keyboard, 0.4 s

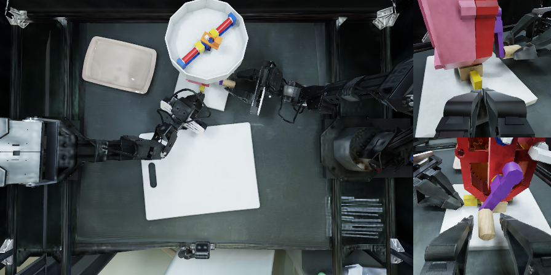R 75 635 183, -95 20 25, 25 0 97, 32. L -12 674 152, 54 35 77, 82 -1 -57, 0. Camera 701, 1 100 3, 100 -1 0

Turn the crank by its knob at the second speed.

R> d3 f4 w2 L> a1
